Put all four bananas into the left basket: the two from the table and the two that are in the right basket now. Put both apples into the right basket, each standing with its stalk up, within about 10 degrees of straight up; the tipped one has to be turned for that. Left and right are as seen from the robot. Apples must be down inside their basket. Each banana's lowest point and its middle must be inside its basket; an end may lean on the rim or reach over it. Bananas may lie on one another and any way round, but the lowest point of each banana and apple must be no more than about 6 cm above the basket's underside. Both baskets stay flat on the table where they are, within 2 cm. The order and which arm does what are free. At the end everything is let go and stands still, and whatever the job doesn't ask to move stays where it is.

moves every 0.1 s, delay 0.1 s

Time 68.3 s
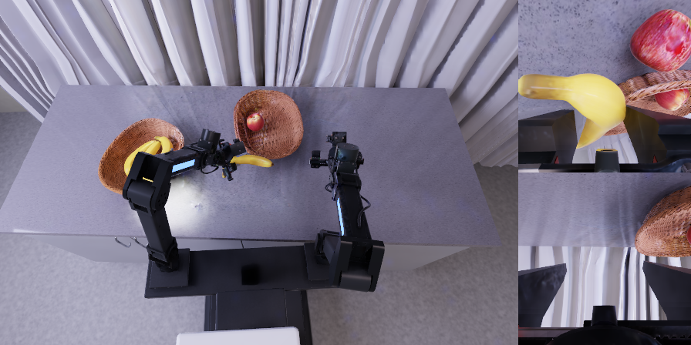C561 R560717388504562578400502503083 L475741394549578539466476591040

R476505508498490496500 L464492503500487500490
R476505508497490495500 L464493504500487500490
R477505508497490495500 L463493504500487501490
R477505507498490496500 L463494503500486501490
R476505506498490496500 L463495503500486501490
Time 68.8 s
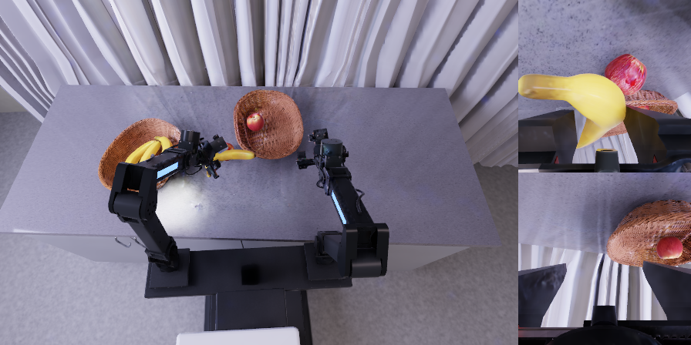C561 R548720391494566575401508486083 L458737395541578548448477582040

R475504507498490495500 L463496503500486500490
R475505507499490495500 L462496503500486500490
R476506506499490495500 L462496503500486500490
R476505506498489495500 L463497504500486501490
R475504507498489496500 L463498503500486501490
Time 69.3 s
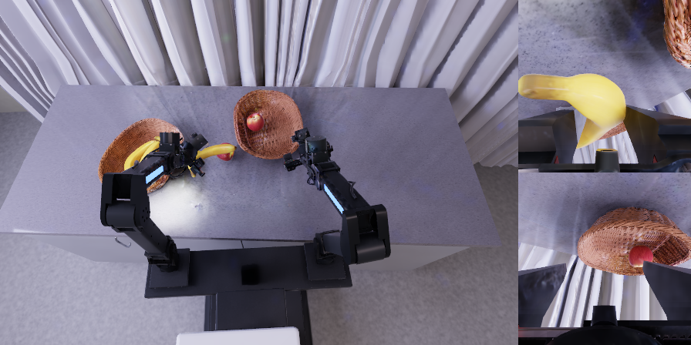C561 R535724393486569571406513469083 L440735395530578556432477569040

R475506506498489496500 L462498503500486501490
R475507505499489496500 L462498503500486501490
R474506506499489496500 L462499502500486501490
R474505507499489496500 L462499502500486500490
R474506506499488496500 L462500502500486500490
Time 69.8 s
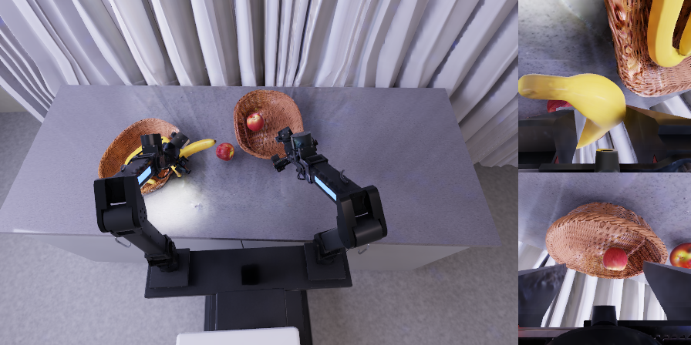C561 R523726396478572566414518453083 L422734395517578560418477553040

R474507505499488496500 L462500502500486501490
R474507506499488496500 L461500503500486501490
R474507506499489496500 L461501504500486501490
R474508506499489496500 L461500505501485501490
R474508506499488496500 L461501504501485501490
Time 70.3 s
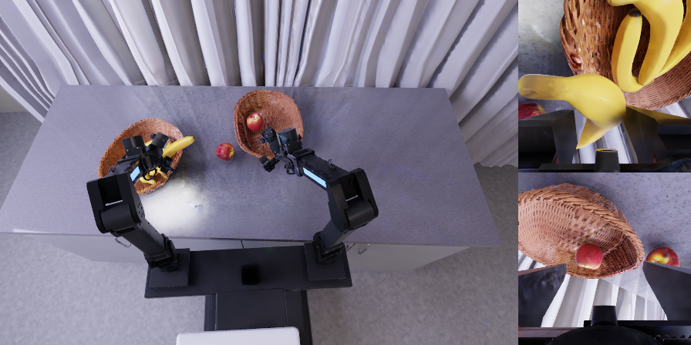C561 R510730399471574561425522438083 L405735394504579562409478535040

R474508506499488497500 L461502505501486501490
R475509506499488497500 L460503505501486501490
R474510506499488496500 L460504505501486502490
R474510506499489496500 L461505505501486502490
R475511504499488497500 L461506504501486501490
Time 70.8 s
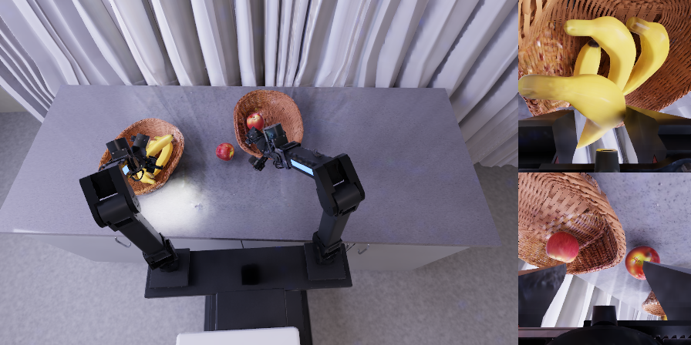C561 R498733402465576555438525425083 L388738394491579561404478514040

R476512504498488497500 L461507504501486501490
R475512504498488497500 L461508504501487501490
R475512504499488496500 L461510503501487502490
R476514503499488496500 L462511503500487502490
R476514504498488497500 L463512502500487502490
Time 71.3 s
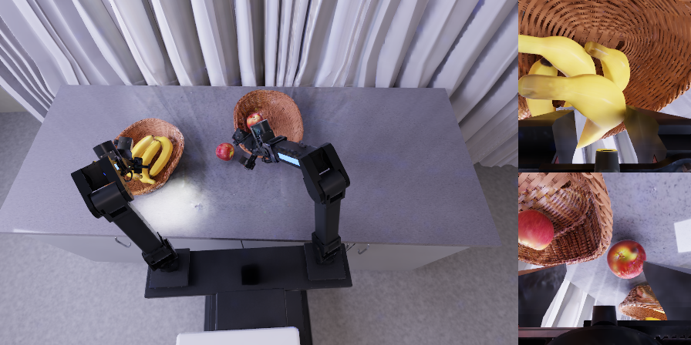C561 R486737405459578548454528416083 L371743393479579557403478495040

R478513503498489497500 L465512502501488502490
R485510500498492498500 L476508502501491502490
R487511500498493498500 L479506502501493501490
R486511502499493498500 L481506502501493501490
R486512501499493498500 L481508500501493501490
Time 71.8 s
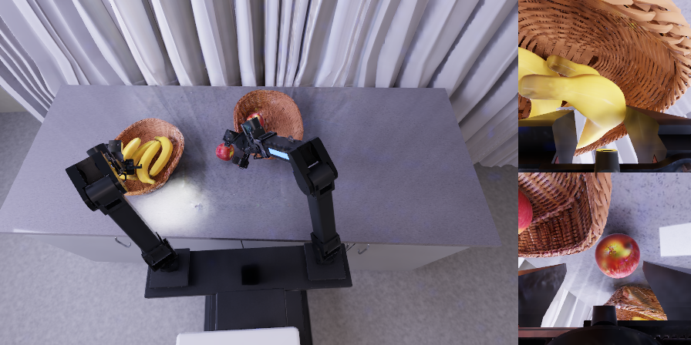C561 R477741408456579542466529411083 L360749393472580554404478483040

R490509498498494498500 L486505500500495502490
R492508498498495498500 L490503503501497502490
R492508499498495499500 L492502503501498502490
R492509498498495499500 L493503502501497502490
R493509498498495499500 L493503502
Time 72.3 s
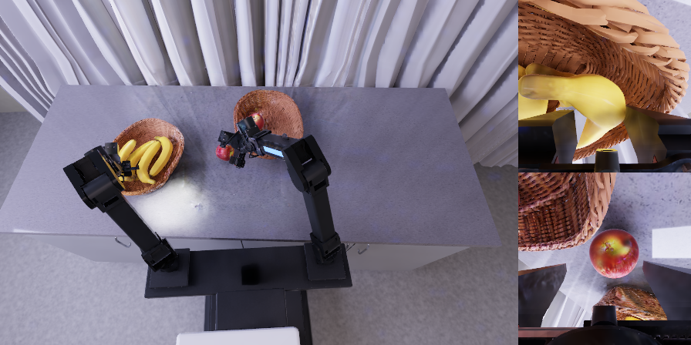C561 R473743409454580539473529408083 L356752392469579553405477478040

R493509498498496499500 L493504501
R492509498498496499500 L493504501
R493508498498496498500 L494503501
R496507497498497499500 L495501501
R499506496 L496500502
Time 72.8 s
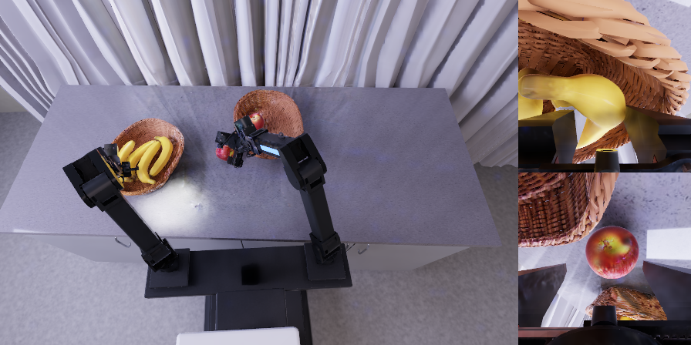C561 R470745410453580537477530407083 L355753392468579552405477477040

R500506496 L496500502
R500506496 L496500502
R500506496 L496500502
R500505497 L497500501
R501503497 L498499501
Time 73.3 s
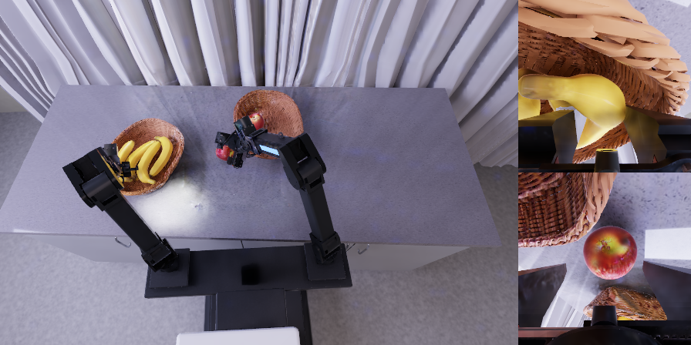C561 R470746410453581536478529407083 L354753392467579552406476476040

R501502498
hold
hold
hold
R493508504500497499500 L500500500500500500516
R486516508501494499500 L500500500500500500516
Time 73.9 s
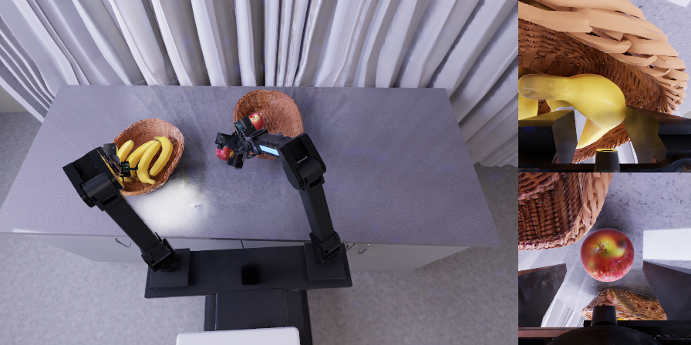C561 R469747409453581535479528406083 L354753392467579552406476476041

R481522509501492499500 L500500500500500500513
R479521510501492499500
R481516510501493500500 L501501499
R485513508501494500500
R490511505501496500500 L505493493
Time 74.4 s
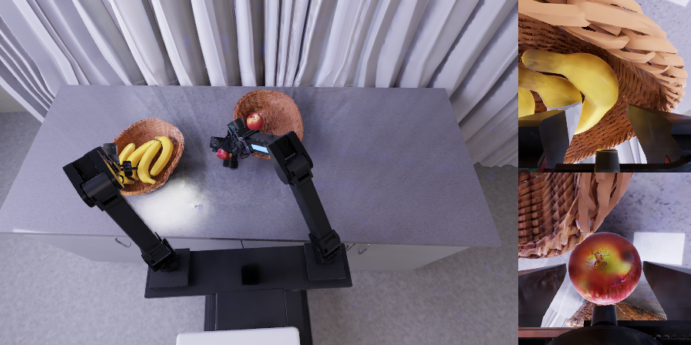C561 R462757413451582530490529405083 L354753392466578552406476476055

R493509503 L508484488
R495506503 L510480480
R496504504 L511481475
R497502503501499500460 L512483472
R497500502501499500460 L512483473
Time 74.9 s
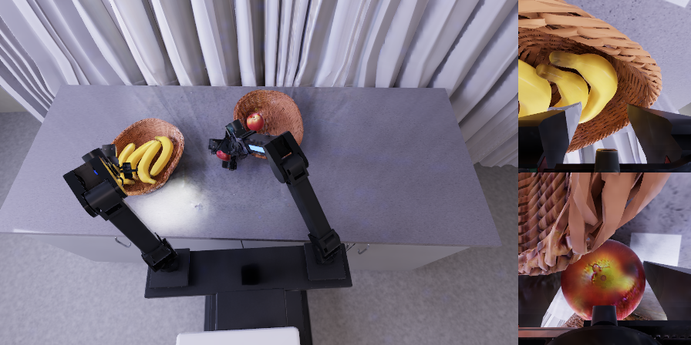C561 R460761414451582529492529405078 L358745385466578553406476475055

R498499502500500500460 L513483473
R498499502500500501460 L514484473
R500487498500500501460 L514484473
R502474495 L514484473
R502472495 L509491483
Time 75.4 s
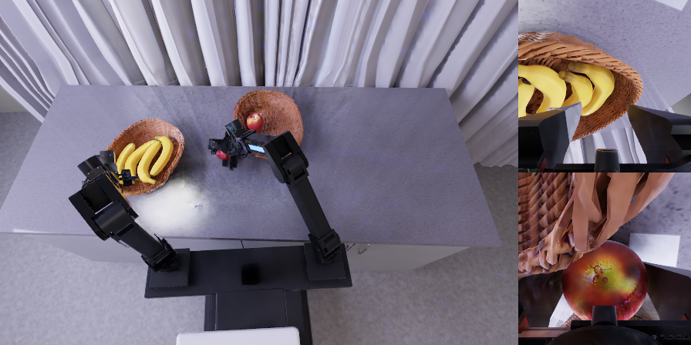C561 R460759414451583528493529404072 L364736373466578553406476475055

R501478497 L504497493
R502488496 L502501497
R501491496 L502500498
R500489498 L501500498
R500489498 L501500498
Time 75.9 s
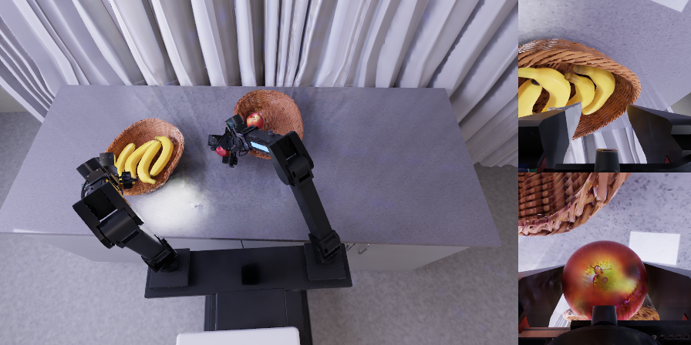C561 R461751413451582528493529405072 L366735371466578552406476475055

R500489498
R500490498
R500492498
R499495499
R499497499
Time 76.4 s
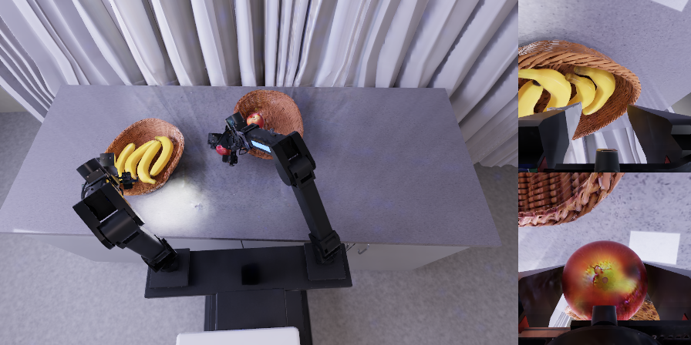C561 R461748412451582529493529405072 L366735370466578552406476475055

R499497500
R499497500
R499497500
R499497500
R499498500
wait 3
R504489501502499498490
R508477501503498497490
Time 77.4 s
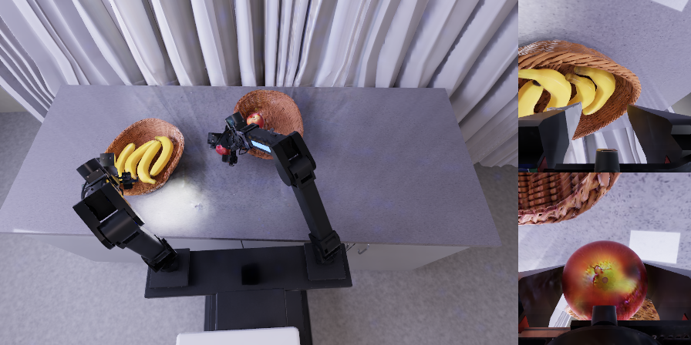C561 R461747412450582528493529404072 L366735370466578552406476476055

R516473510507496492490
R522476518510493488490
R528483521511492484490
R531487521511491482490
R530489520511490482490
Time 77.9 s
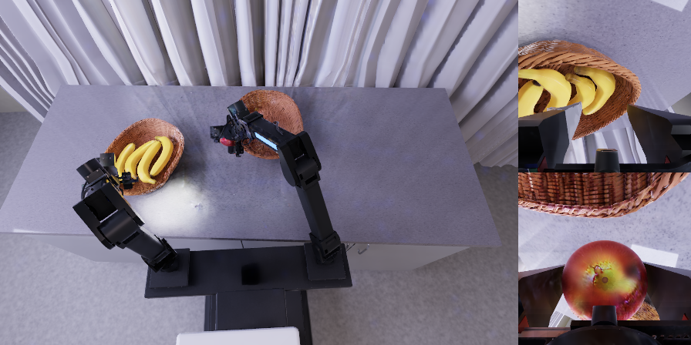C561 R469736418459584535506541409072 L366735370466578552406476476055

R530491519510490482490
R531495519509489481490
R531498519508489480490
R531503518506489480490
R532506517505489480490
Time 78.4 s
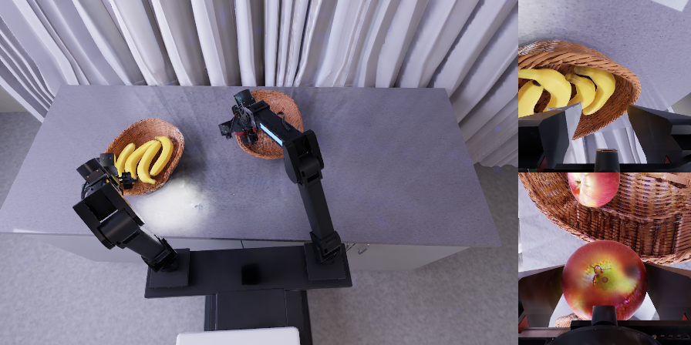C561 R481732427475587543533550420072 L366735370466578552406476476055

R532508517504489480490
R532509516504489480490
R532511516503489480490
R532512516502489479490
R532514515501489479490
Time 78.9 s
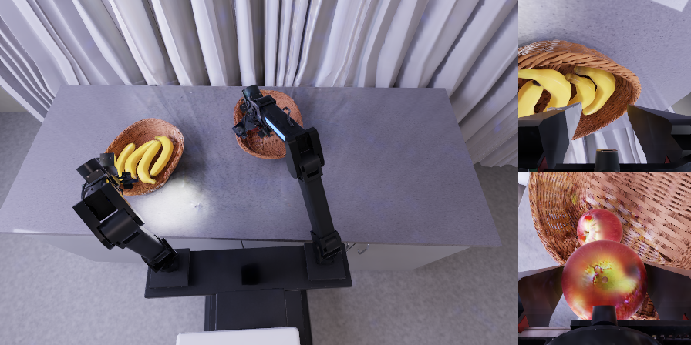C561 R495734436492588547559542431072 L366735370466578552406476476055

R533515514500489479490
R533517514499488479490
R533519514499488479490
R533521512498489479490
R533522513497489479490
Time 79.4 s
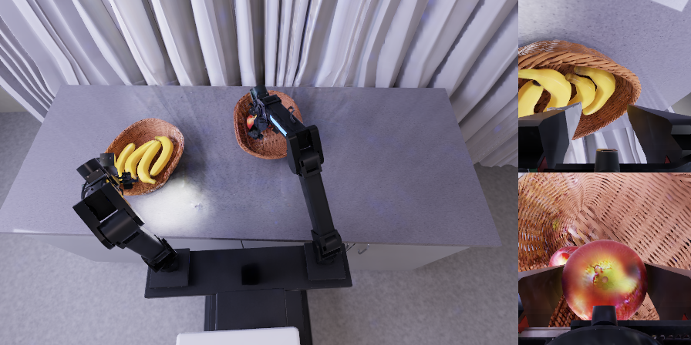C561 R508741443509587548580522445072 L366735370466578552406476476055

R530522512497490481490
R526522509497491484490
R521517506497494488490
R515516504498496491490
R511516503498497493490
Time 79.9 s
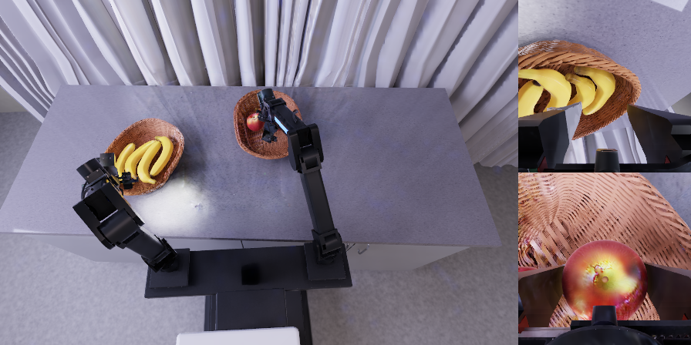C561 R519750448522585548589502455072 L366735370466578552406476476055

R510516503498498494490
R510514501498499495490
R508510501499499495490
R507509501499500496490
R507512499499500497490
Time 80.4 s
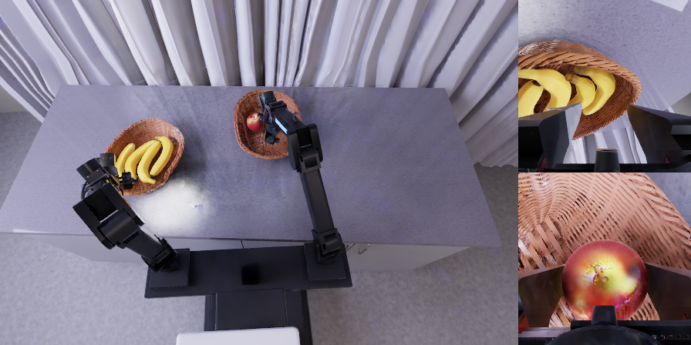C561 R521754449524584548591498458072 L366735370466578552406476476055

R507512499499500497490
R506511500499500497490
R506509499499500497490
R506508498498500497490
R506505498498501497490
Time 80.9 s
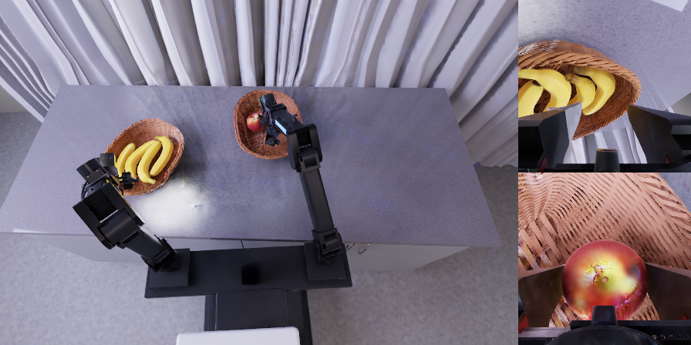C561 R521757449524584549591498459072 L366735370466578552406476476055

R505505498498501497490
R506505498498501498490
R505505498
R504505497
R503504497
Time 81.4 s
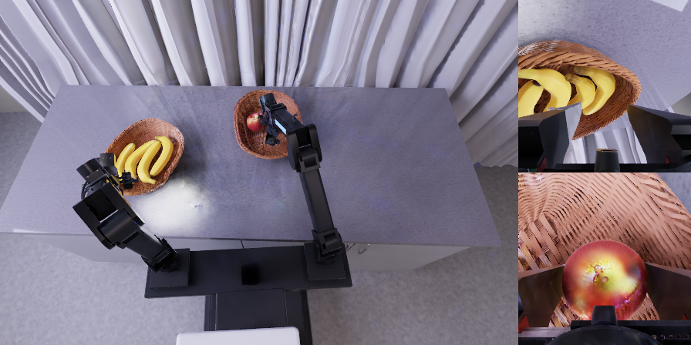C561 R522757450525584549591497458072 L366735370466578552406476476055

R503504497
R502504498
R502504498
R502503498
R501503498
R501503498
R501502498
R501502498
R501502498
R501502498
R501502498
R501502498
R501502498
R501502498
R501501499
R501501499
R501501499
R501501499
R501501499
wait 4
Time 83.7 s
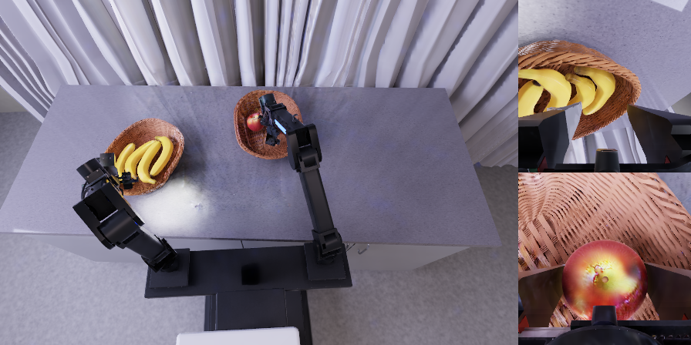C561 R522758450526584548591496458072 L366735370466578552406476476055

R499501499500500500514
R499501499500500500514
R499501500500500500511
R500500500500500500500
R500500500
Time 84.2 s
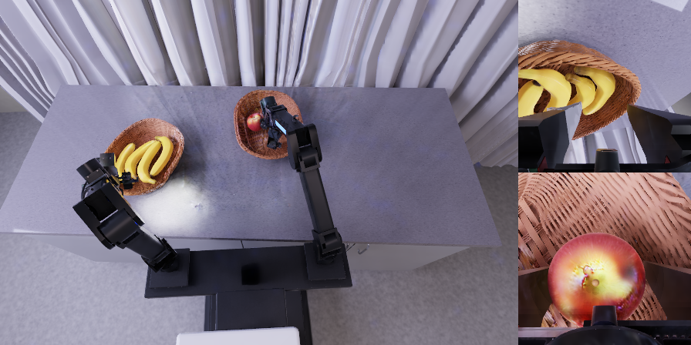C561 R524761447528586543590492458083 L366735370466578552406476476055

R499498501
hold
hold
hold
R496492502
R494486502
